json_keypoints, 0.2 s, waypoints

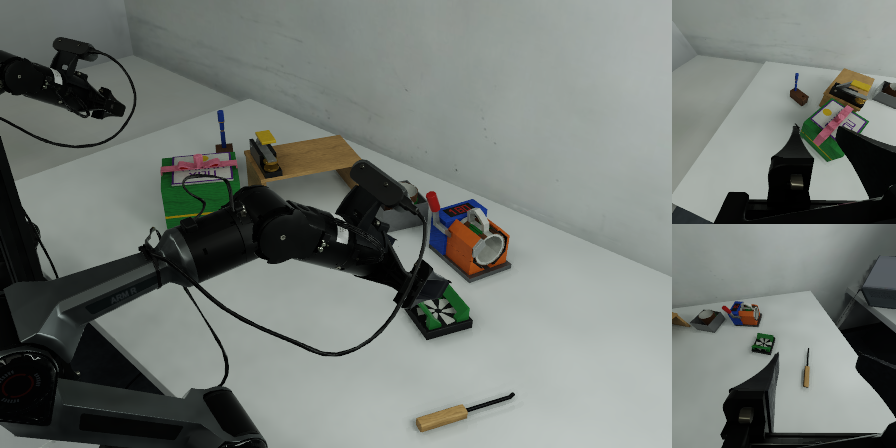R 244 -359 266, 80 -20 -56, -23 -97 1, 99. L 248 360 258, 79 22 -57, 25 -97 -3, 49. Camera -274 -748 738, 60 59 -54, 70 -71 -1
{"right": {"points": [147.7, -335.4, 333.7, 258.1, -300.9, 266.0, 230.3, -417.1, 266.9]}, "left": {"points": [153.5, 333.6, 326.5, 256.9, 326.7, 256.8, 239.6, 393.8, 259.0]}}

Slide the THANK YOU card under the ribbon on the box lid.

{"done": true}
